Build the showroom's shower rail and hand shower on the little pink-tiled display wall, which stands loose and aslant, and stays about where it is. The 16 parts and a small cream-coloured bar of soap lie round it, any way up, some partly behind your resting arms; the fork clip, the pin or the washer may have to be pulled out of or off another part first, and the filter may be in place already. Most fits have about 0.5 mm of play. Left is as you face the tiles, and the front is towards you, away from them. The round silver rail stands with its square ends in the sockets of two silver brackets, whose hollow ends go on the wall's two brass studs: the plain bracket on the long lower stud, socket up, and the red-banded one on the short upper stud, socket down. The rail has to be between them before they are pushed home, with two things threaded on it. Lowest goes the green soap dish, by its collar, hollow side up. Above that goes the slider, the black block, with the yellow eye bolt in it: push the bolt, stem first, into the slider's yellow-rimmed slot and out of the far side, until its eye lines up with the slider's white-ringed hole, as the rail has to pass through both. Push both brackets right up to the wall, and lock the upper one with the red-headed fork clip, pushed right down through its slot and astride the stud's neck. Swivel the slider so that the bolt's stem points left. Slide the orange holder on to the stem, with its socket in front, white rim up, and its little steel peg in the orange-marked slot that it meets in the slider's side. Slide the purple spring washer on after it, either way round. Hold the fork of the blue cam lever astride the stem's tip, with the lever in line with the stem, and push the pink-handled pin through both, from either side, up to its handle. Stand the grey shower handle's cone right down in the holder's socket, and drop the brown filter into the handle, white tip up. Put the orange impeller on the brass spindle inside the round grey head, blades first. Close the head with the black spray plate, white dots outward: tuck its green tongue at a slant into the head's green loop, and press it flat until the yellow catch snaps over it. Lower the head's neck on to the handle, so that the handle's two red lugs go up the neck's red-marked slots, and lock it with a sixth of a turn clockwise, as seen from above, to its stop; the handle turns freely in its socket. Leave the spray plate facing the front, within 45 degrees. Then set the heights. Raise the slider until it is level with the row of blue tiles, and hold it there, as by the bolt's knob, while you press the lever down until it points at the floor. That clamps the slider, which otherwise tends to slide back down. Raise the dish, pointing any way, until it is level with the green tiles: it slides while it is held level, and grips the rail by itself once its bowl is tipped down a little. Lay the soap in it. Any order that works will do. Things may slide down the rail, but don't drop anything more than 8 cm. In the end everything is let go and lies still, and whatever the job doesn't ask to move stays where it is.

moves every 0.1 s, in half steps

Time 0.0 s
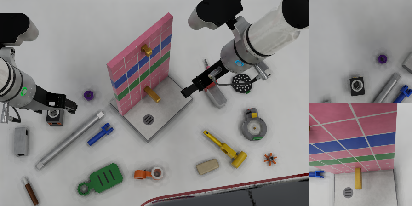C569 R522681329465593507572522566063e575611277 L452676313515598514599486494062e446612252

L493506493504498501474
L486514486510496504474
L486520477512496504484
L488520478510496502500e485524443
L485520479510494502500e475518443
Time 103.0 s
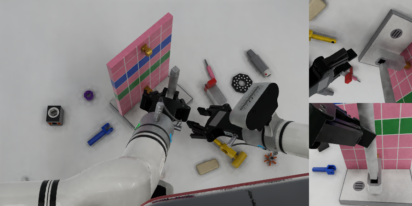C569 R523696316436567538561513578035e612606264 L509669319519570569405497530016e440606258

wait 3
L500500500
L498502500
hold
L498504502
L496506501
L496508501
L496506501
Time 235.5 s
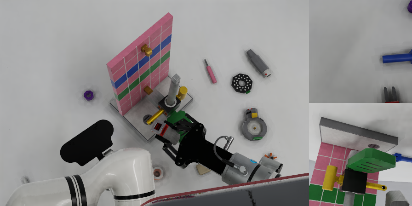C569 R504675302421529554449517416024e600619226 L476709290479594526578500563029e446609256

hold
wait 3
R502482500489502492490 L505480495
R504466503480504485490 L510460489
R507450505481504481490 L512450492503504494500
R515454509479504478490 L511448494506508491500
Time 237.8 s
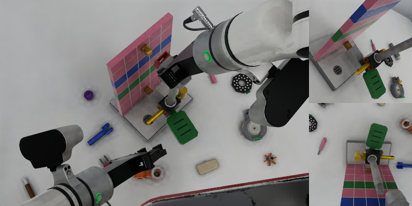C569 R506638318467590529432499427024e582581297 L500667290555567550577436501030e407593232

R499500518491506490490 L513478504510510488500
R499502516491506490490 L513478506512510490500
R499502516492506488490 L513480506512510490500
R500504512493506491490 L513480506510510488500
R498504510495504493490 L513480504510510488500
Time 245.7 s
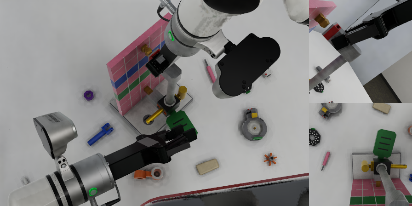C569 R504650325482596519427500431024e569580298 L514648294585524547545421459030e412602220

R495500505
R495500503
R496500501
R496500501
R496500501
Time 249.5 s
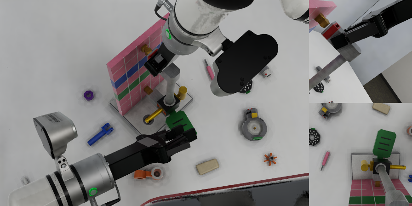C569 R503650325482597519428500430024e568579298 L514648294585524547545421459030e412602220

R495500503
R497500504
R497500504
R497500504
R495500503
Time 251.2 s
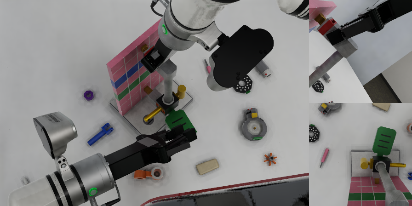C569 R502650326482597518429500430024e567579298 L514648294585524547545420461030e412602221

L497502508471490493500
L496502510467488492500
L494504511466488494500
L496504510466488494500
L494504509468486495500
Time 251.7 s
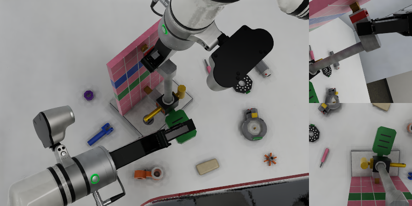C569 R502650326482597518429500430024e567579298 L514649296581533548541409492030e409597227

L497504508469484493500
L497504508469484493500
L494504509468484495500
L494502509468482495500
L495504507469480493500
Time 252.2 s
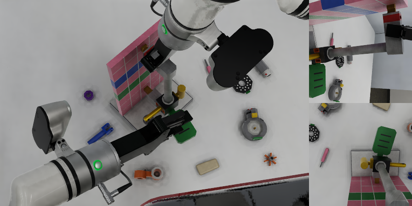C569 R502650327482597518429500430024e567579298 L513650298576542550533409525030e408594231

L497504508469480493500
L496504510471480493500
L497500508473480493500
L497504508473476491500
L499502508473476491500
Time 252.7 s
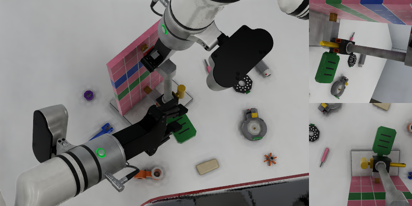C569 R502650327482597518429500430024e567579298 L511651301569550552519418554030e409596233

L499504506471476491500e509510510
L499504506473476491500e510510512
L499504508477476492500
L499504508477474492500
L499504506475472492500
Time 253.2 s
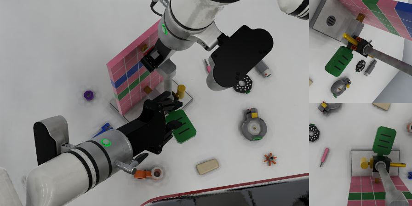C569 R502650327482597518429500430024e567579298 L510652303560558555497433574030e413600233

L501506506475472490500
L501506506477472490500
L499508506479470490500
L501506506481470491500
L499508508481470491500e541532499
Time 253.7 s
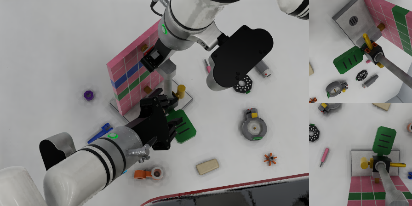C569 R502650327482597518429500430024e567579298 L509655305550564558471450581030e422610231

L501506508482470489500e541530499
L498506510483470491500
L501508508484468489500
L501508508486466489500
L498512510486466489500
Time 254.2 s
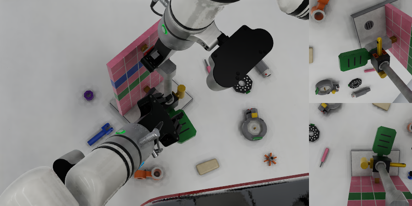C569 R501650327482597518429500430024e567579298 L509657308539569561444465575030e435617230

L498512512486466489500e539514509
L498514512488466490500e532508516
L500512512491470490500
L500514510490468488500
L498516510490464488500e535506512
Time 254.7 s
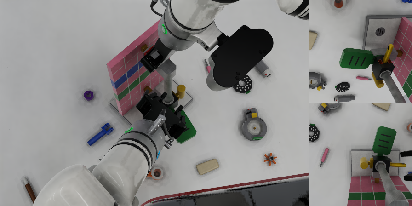C569 R501650327482597518429500430024e567579298 L508660311527572564419481556030e445621230

L498516512492464488500e527502521
L500514514495468491500
L500516514496468489500
L502518512494466487500e528500517
L500518512496466487500e509492540
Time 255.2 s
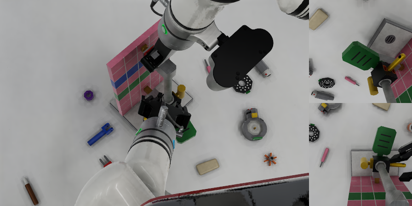C569 R501650327482597518429500430024e567579298 L507665314514573566404494527030e453621234

L500514514499472492500
L498510512501482496500
L500510510501484496500e503490531
L500512510501482494500e502488537
L496512512501482494500
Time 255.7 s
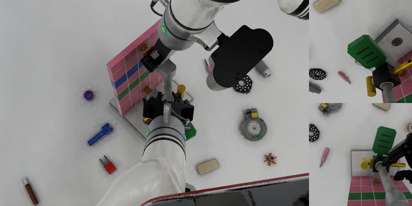C569 R501650327482597518429500430024e567579298 L507668317506573568400501508030e454619242

L495508507501488496500
L499508506500494498500e497488530
L501508508e494482537
L496508512501498504500
L496508510
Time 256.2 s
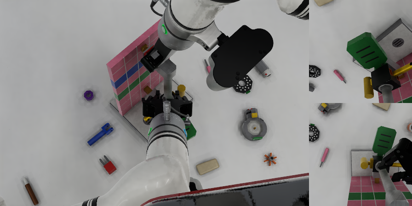C569 R501650327482597518429500430024e567579298 L507671319503573569400502502030e454616247

L501506506500498500500e493484527
L501504506e490480537
L495502507
L495504505
L497506506
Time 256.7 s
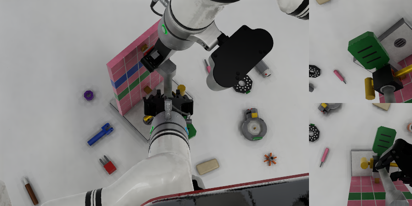C569 R501650327482597518429500430024e567579298 L507672320503573569400503501030e454614252

L499504506e493480529
L499504504e492476535
L495502507
L495502507
L497504506
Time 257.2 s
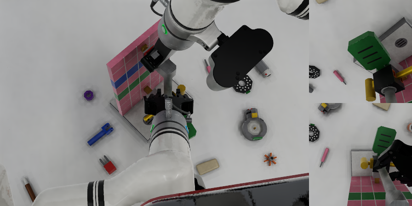C569 R501650327482597518429500430024e567579298 L508673321503573569400503501030e453611256

L497504506e496482524
L497504504e495478528
L497500508
L497502506
L497504506
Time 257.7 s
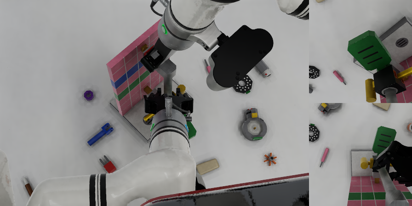C569 R501650327482597518429500430024e567579298 L508674322503573569400503501030e453608259

L497504506e497484518
L497502504e497484518
L497498504
hold
hold
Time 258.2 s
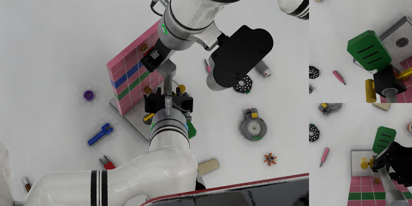C569 R501650327482597518429500430024e567579298 L508674322503573569400503502030e453607261

L498500502500500498470
L498500502500500498470
L500500500500500500482
L500500500500500500485
L500500500500500500485
L500500500500500500485
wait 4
L500500502
R500500502 L498500502
R498500502 L497500504
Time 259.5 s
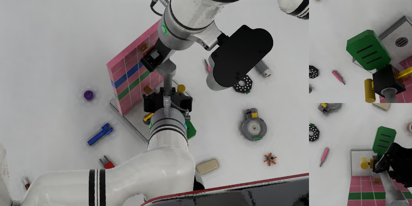C569 R501650327481597518429500430024e566579298 L507674322503573569400503501016e453606262

R498500502 L495500505502500502490e502488514
L495500505e503486517
R498500502 L495500505
R497500504 L495500505502500502490
R497500504 L493500505
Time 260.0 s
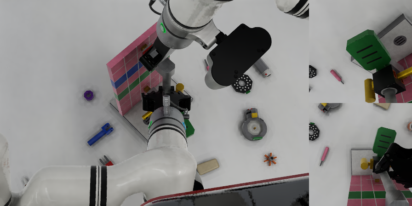C569 R501650327482597518429500430024e566579298 L506674323502572569400502502016e453604264

R497500504 L495500505
L495500505502500502490
R498500502 L495500505e504490511
R498500502 L495500505504498503490e504490511
R497500504 L493498507
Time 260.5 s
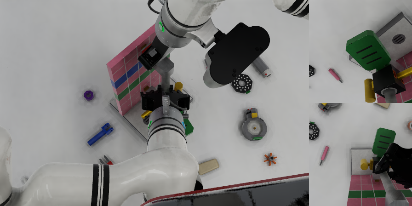C569 R501650328482597518429500430024e565578298 L506674324502571570400501501016e453603265

R495500503 L493498507
R497500504 L493500505
R498500502 L495500505502500502490
R497500504 L493500507
R497500504 L493500507504500503490
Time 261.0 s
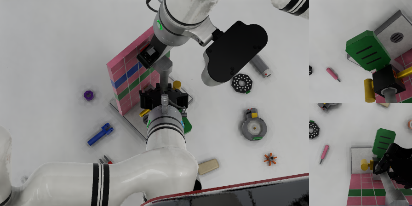C569 R500650328482597518429500430024e565578298 L505674325501570571400500501016e453603265

L493500507
R498500502 L495500505
L495500503
L495500503
L497500504
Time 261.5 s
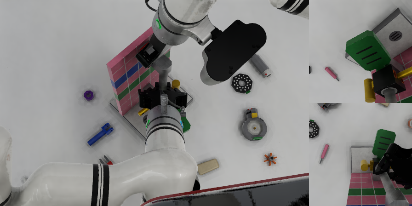C569 R500650329482597518429500430024e564578298 L505674325501570572400500501016e453603265

L497500504
L495500503
L495500503
L497500504
L497500504
R500500500500500500514 L495500503500500502514
R500500500500500500512 L495500503500500502512
R500500500500502500510 L498500502500500500510
L500498500
hold
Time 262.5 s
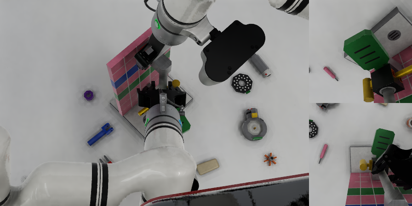C569 R499650329481596518428499430035e564578298 L504674326500570572400499501026e453603265

hold
hold
R505482497 L501486484
R507466493 L501472470
R507458495 L497470467498498500500
R509462497 L493474468496496499500
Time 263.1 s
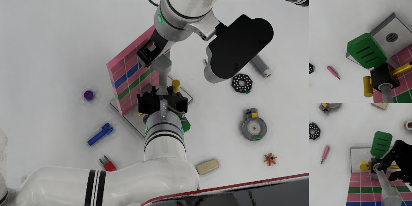C569 R500644327482597518428500430035e565575298 L504669320500571571400500500026e452603265

R504478499 L489484472491492494500
R502492500 L486494473487490492500
L482498475485490493500
L487498480487492494500e490486511
L485502483487490494500e488484512
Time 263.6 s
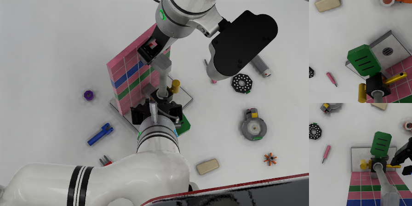C569 R501642327482597519428500430035e565574299 L501668314500578562401506492026e449602265

L480506485487490494500
L477508482487488494500
L479510480487490494500
L478512484487490494500
L478516486487490496500e481490503
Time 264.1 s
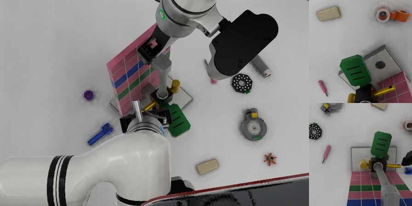C569 R501642327482597519428500431035e565574299 L496670309499585552402510482026e445601265

L478518486487488496500e483490503
L478516488488490496500
L481512491490492496500
L479516490490492496500
L479518492490490496500
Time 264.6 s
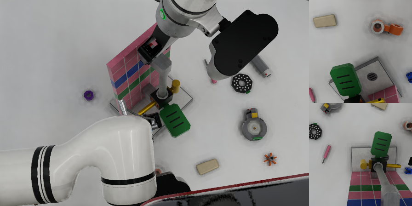C569 R501642327482597519428500431035e565574299 L491674306498590544404511473026e441600264

L475520492488488498500
L479520490488490496500
L477520490488490496500
L483514493492494499500
L485514495494494499500
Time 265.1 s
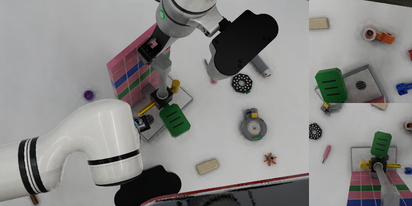C569 R501642327482597519428500431035e565574299 L487678304498593536407511465026e438600263

L483518493492492497500
L477522492490488498500
L477520492488488498500
L479520490488490498500
L483516493492492499500
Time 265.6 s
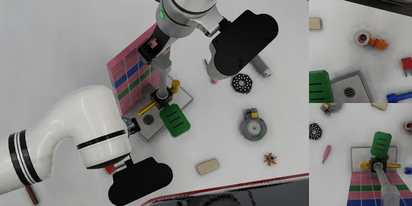C569 R501642327482597519428500431035e565574299 L482683302497596527411509456026e436601261

L483516493492492499500
L481518493490492498500
L479518492490490498500
L483516493492490499500
L485514493492492499500
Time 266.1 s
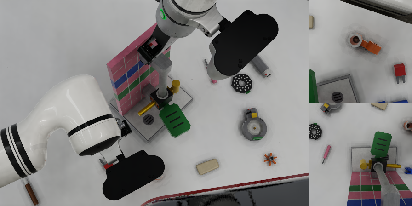C569 R501642327482597519428500431035e565574299 L478687300496598519414507449026e434601260

L485512493494494499500
L487512496494494499500
L490508496
L492506497496496499500
L491506494496496499500
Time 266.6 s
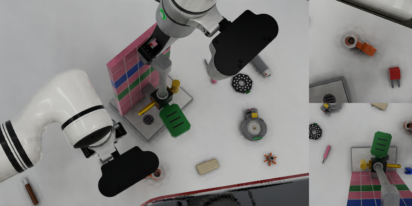C569 R501642327482597519428500431035e565574299 L476689299497599515416505446026e434601260

L488508496496494499500
L490508496496494501500
L492506497496496501500
L497504495496498499500
L497504495496498499500
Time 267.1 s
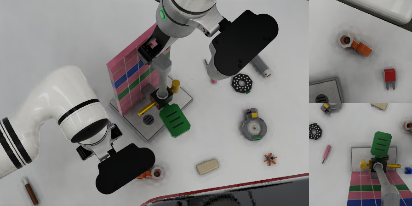C569 R501642327482597519428500431035e565574299 L474691298496599511418503443026e434601260

L494506497496496499500
L494504499
L496504499498498500500
L496504497
L496504497498496500500
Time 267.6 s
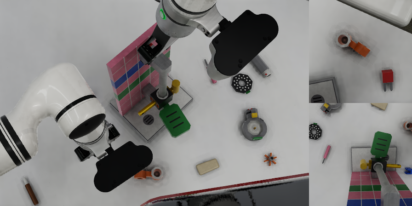C569 R501642327482597519428500431035e565574299 L472692297496600509419502441026e434601259

L496504497
L496504497498498500500
L496504497
L496502499498498500500
L496502499496496499500
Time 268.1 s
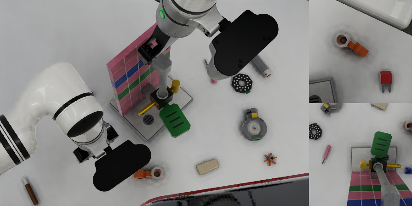C569 R501642327482597519428500431035e565574299 L472693297496600507421501439026e434601259

L494504499
L496502499
L496502497498498500500
L496502497
hold
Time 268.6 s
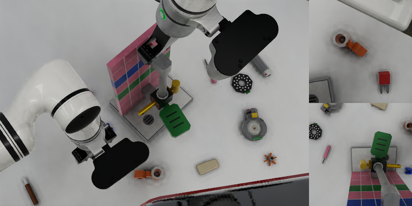C569 R501642327482597519428500431035e565574299 L471693296496600506422501438026e434601259

hold
hold
L505508493500500502506
L511516486500500502506
L517522481
L517522481
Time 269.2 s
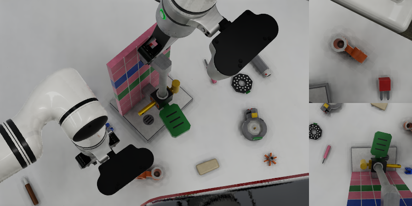C569 R501642327482597519428500431035e565574299 L472696294495600506422500438032e435603259

L515520480
L510512488
L510512491
L511516494
L510520489
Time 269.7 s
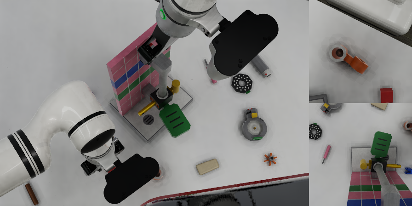C569 R501642327482597519428500431035e565574299 L474700292495600506422500438032e437605257

L510518491
L508516491
L507510495500498500500
L505510497
L504512499
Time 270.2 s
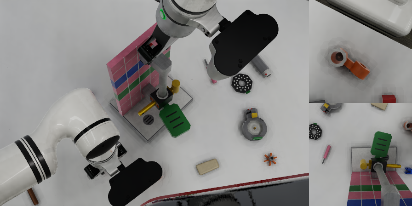C569 R501642327482597519428500431035e565574299 L475703291495600505422500437032e438606256

L502514498
L502512498
L503510496
L505508497
L504508499e499494508
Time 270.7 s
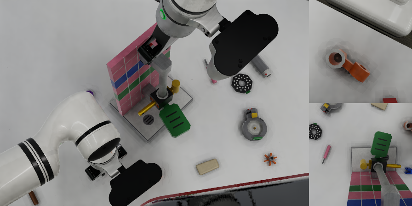C569 R501642327482597519428500431035e565574299 L476706290495600505422500437032e439607256

L502508500e499492508
L499506504
L500506502
L502504500
L504504499
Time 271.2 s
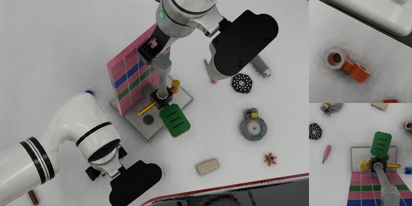C569 R501642327482597519428500431035e565574299 L475707290495600505423500437032e439607257

L502506498
L502506498
L502506498
L504506501
L502506498
